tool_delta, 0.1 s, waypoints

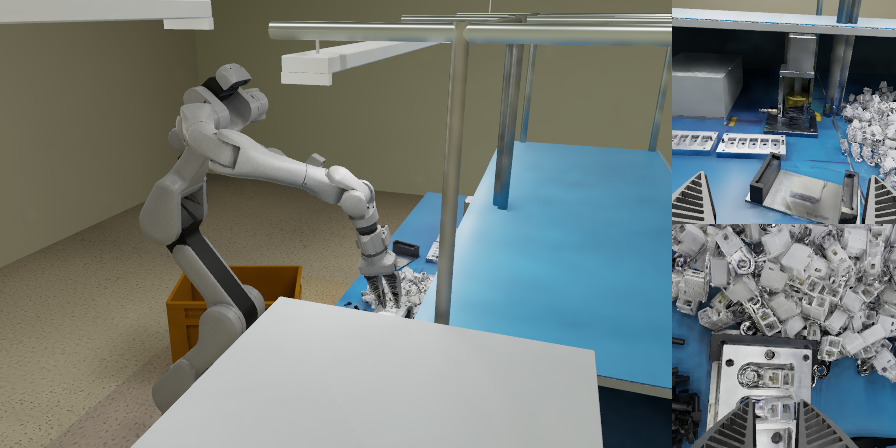R 152 768 1466, 29 95 11, 91 -23 -36, 31. L 57 649 2027, 87 36 -33, -34 -2 -94, 119. Camera 848, 0 34 94, 100 0 0

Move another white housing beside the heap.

R507511476501501501499
